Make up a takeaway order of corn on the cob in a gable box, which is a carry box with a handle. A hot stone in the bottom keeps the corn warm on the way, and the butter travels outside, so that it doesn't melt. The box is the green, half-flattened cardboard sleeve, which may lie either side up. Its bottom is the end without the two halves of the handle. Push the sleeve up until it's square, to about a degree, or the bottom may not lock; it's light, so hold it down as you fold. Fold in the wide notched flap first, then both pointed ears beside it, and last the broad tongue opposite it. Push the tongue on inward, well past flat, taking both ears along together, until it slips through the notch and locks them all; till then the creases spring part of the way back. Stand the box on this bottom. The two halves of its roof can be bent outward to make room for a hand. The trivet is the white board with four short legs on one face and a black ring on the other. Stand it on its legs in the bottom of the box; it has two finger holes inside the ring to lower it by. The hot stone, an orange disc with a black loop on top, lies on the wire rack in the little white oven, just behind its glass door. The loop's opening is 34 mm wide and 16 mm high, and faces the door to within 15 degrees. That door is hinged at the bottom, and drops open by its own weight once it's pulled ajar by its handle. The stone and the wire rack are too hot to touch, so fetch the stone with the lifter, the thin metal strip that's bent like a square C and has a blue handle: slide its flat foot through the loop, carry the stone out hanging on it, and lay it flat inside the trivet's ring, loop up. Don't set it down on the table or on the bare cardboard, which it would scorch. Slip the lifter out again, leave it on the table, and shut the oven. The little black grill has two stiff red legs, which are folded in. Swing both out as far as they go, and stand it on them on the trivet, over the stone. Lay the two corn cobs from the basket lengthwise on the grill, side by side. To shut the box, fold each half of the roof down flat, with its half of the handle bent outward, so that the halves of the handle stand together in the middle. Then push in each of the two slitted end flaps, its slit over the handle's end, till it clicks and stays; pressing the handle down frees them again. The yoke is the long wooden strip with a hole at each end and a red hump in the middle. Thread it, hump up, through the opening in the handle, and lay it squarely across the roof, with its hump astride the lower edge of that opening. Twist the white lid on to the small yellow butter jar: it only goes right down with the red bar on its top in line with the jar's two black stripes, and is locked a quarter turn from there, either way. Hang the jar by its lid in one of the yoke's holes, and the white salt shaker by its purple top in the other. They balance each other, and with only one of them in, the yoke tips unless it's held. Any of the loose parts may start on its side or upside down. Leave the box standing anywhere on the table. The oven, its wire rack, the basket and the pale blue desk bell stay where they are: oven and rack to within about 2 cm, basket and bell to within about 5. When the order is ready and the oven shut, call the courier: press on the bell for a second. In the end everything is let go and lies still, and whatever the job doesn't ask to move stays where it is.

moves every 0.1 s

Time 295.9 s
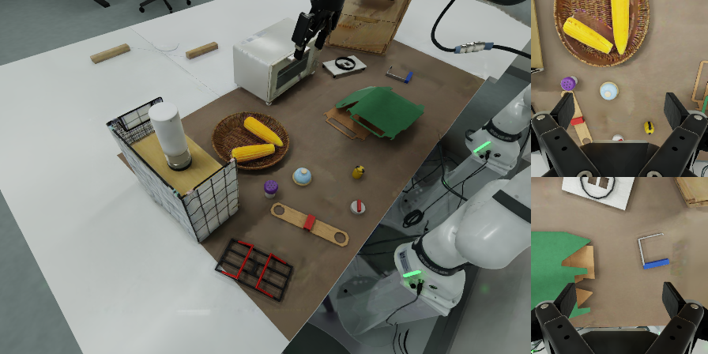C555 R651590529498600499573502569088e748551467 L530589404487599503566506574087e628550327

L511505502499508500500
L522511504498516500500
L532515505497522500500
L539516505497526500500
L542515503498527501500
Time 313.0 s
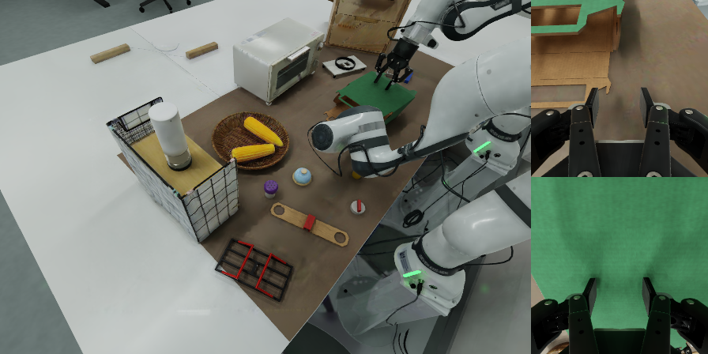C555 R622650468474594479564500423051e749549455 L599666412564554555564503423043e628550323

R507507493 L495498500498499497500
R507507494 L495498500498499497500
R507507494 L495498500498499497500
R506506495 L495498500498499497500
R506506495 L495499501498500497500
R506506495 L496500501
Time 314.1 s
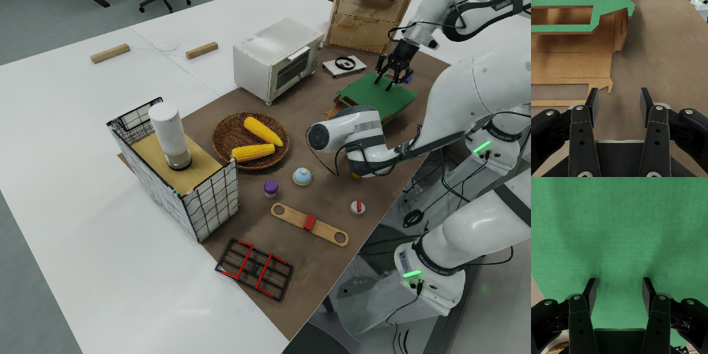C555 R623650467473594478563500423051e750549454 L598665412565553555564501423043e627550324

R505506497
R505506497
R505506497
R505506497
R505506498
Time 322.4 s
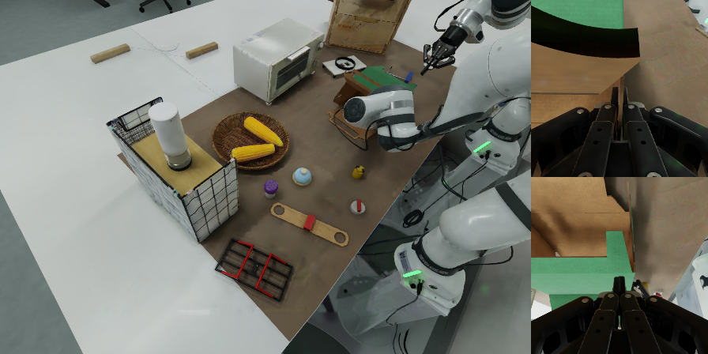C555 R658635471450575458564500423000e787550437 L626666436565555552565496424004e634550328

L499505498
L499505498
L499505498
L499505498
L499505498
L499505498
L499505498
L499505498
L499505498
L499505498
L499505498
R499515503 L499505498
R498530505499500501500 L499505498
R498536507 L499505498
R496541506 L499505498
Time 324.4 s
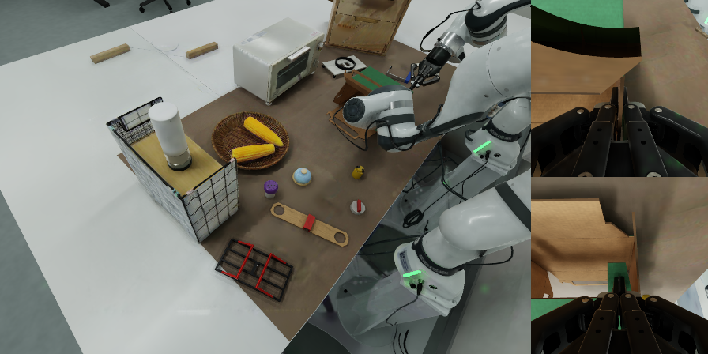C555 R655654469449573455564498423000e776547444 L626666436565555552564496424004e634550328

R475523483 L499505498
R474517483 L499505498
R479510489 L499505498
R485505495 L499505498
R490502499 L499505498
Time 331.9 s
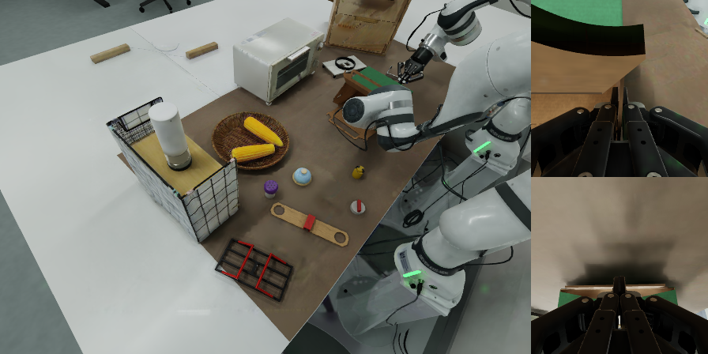C555 R657669496449574456564499423001e758548459 L626666436565555552564496424004e634550329

R504514505 L499505497
R503514506 L499505497
R502513506 L499505497
R502512506 L499505497
R502512506 L499505497
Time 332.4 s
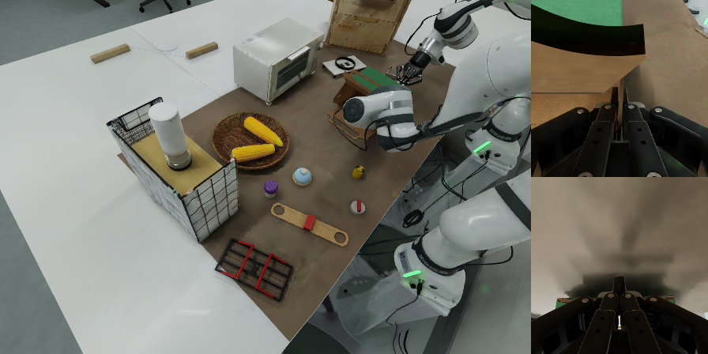C555 R658673496449574455565498424001e756548461 L626666436565555552564496424004e634550329

R502511506 L499505497
R502508506 L499505497
R502505506 L499505497
R501503506 L499505497
R501501506 L499505497
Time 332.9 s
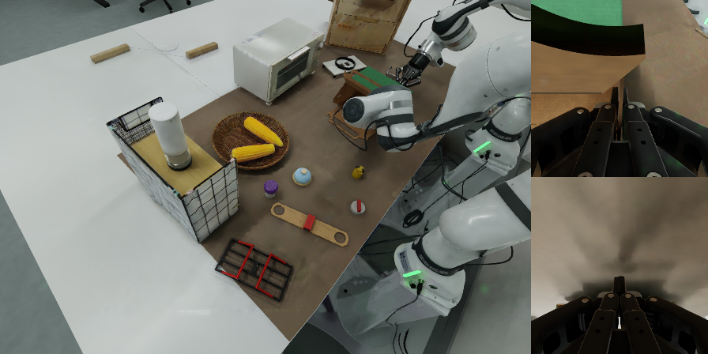C555 R658675497449574456565499424001e755549462 L626666436565555552564496424004e634550329

R501501505 L499505497
R500501504 L499505497
R500501503 L499505497
R500501503 L499505497
R500501503 L499505497
R500501503 L499505497
R500501503 L499505497
R500501503 L499505497
R500501502 L499505497
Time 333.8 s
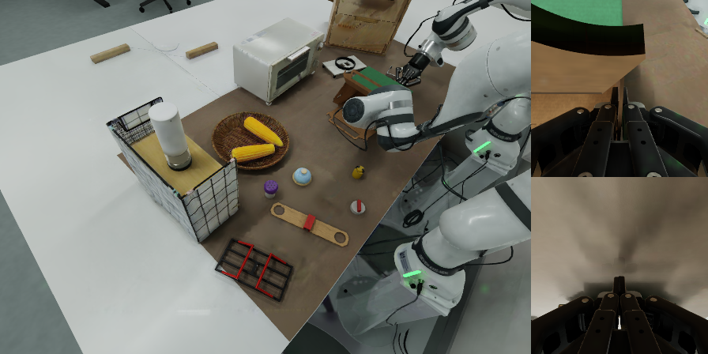C555 R658675497449574456565499424001e755549462 L626666436565555552564496424004e634550329

L499505497
L499505497
R489500492 L499505497
R479501484 L499505497
R471499477 L499505497
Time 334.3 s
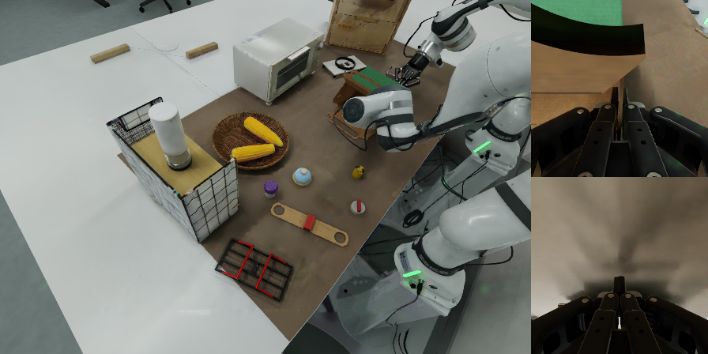C555 R656675496448574456564500424001e754549462 L626666436565555552564496424004e634550329

R466498473 L499505497
R470487477 L499505497
R475476482 L499505497
R478469485 L499505497
R480464485 L499505497
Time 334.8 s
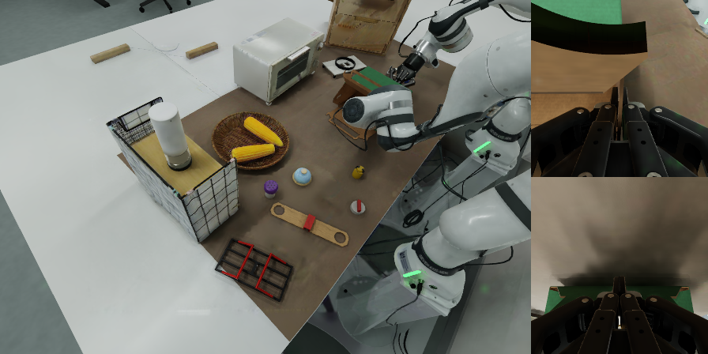C555 R646671489448573456565501424001e753549460 L626666436565555552564496424004e633550329

R479466479 L499505497
R478470475 L499505497
R477476474 L499505497
R477482474 L499505497
R479488476 L500505497
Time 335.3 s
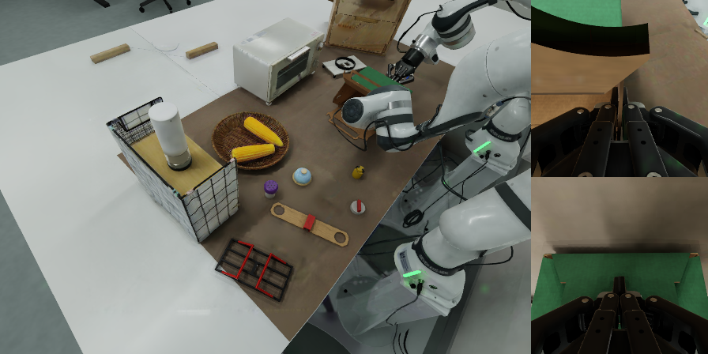C555 R638663482447573456564501424001e754548457 L626666436566554552564496424004e633550329

R480492478 L500505497
R481496481 L500505497
R482499483 L500505497
R482502484 L500505497
R482503483 L500505497
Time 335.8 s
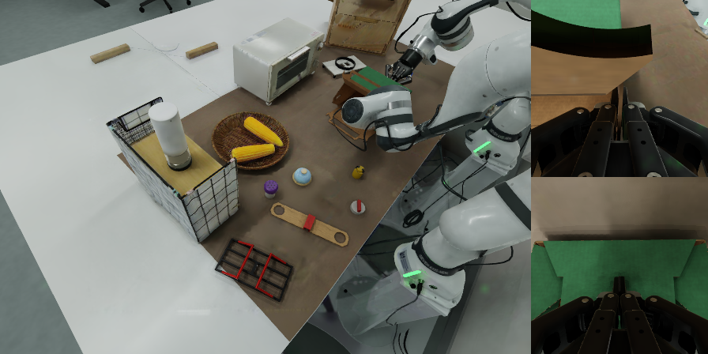C555 R634662478448574457565502424001e753549457 L626666436566554552564496424004e633550329

R484503483 L500505497
R486503484 L501505497
R489502486 L501505498
R490501486 L502505498
R500487494 L502505498
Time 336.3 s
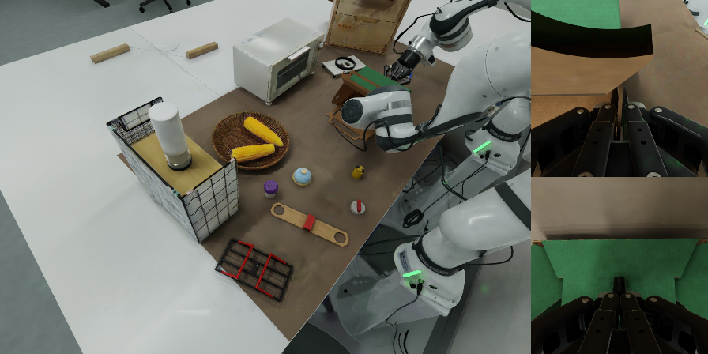C555 R633662478448574457565502424001e753549457 L625666436566554553565496424004e633550329

R510474502 L502505498
R519460510 L502505498
R529449517 L502505498
R526457513 L502505498
R521472505 L502505498
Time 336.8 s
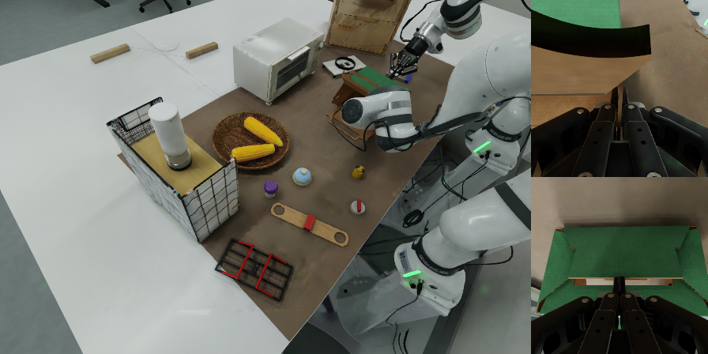C555 R637651484446573457564502423001e759548455 L625666436566554553565496424004e633550329

R515487496499499497500 L502505498
R512497492499499496500 L502505498
R511500493499499496500 L502505498
R510500493499499496500 L502505498
R509499494499499496500 L502505498
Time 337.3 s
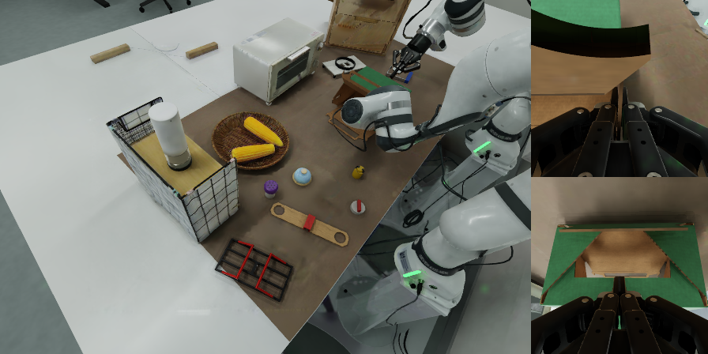C555 R638649484446573457564502423001e761547453 L625666436566554553565496424004e633550329

R509498494499499496500 L502505498
R509498494499499496500 L502505498
R509498494499499496500 L502505498
R509498494499499496500 L502505498
R509498494499499496500 L502505498
R507497495 L502505498
R505497497 L502505498
R504498498 L502505498
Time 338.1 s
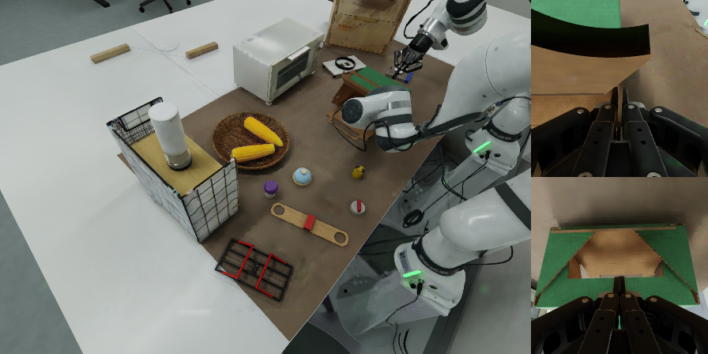C555 R640649483449574456565499424001e762547453 L625666436566554553565496424004e633550329

R503500499 L502505498
L502505498
L502505498
L502505498
L502505498
L502505498
L502505498
L502505498
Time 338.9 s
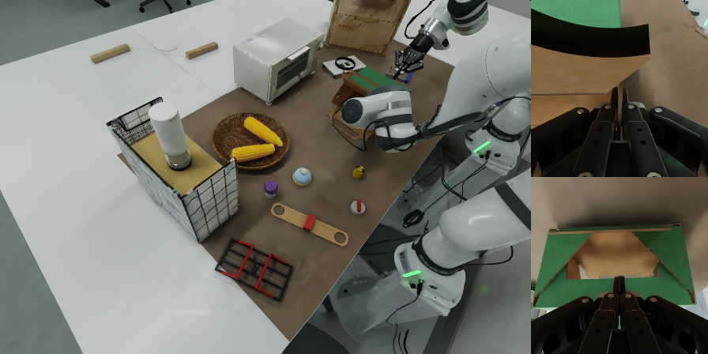C555 R640649482449574456564499424001e763547452 L625666436566554553565496424004e633550329

L502505498
L502505498
L502505498
R512502508500499500500 L502505498
R525504515500498500500 L502505498
R528504516 L502505498
R534507518501497501500 L502505498
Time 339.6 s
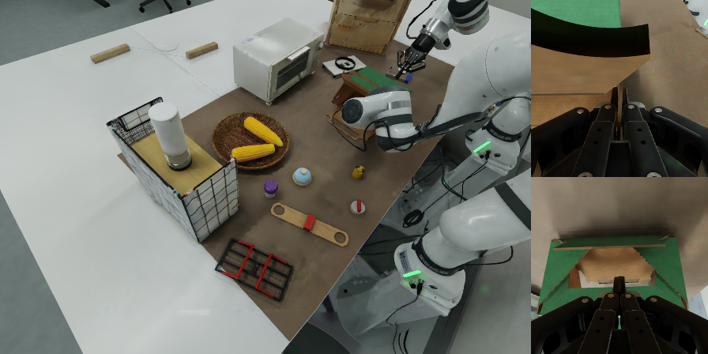C555 R645650486450574455565498424001e764547453 L625666436566554553565496424004e633550329

R538509518501496501500 L502505498
R533508514501497501500 L502505498
R527517510 L502505498
R522526505 L502505498
R514523502 L502505498
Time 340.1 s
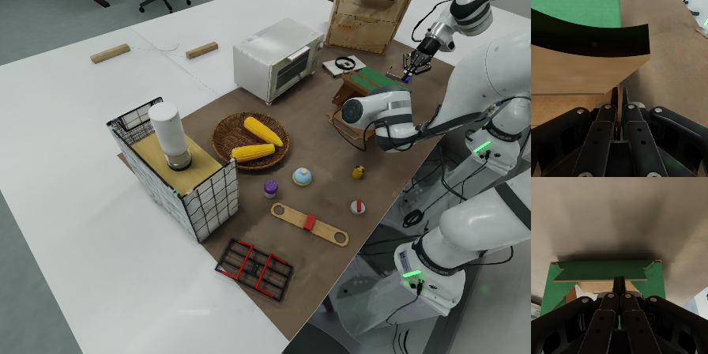C555 R656656490452575454567498426001e766547453 L625666436566554553565496424004e633550329

R507515502 L502505498
R493515498 L502505498
R484519494 L502505498
R477526488 L502505498
R473531484 L502505498
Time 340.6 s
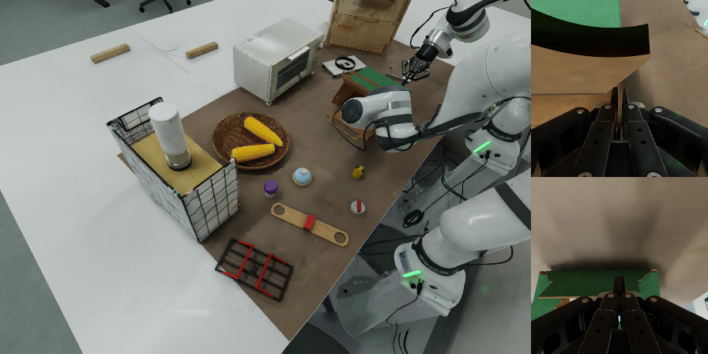C555 R655662487452574454568498427001e764547454 L625666436566554553565496424004e633550329

R472523484 L502505498
R473513486 L502505498
R473498488 L502505498
R472488490 L502505498
R470484489 L502505498
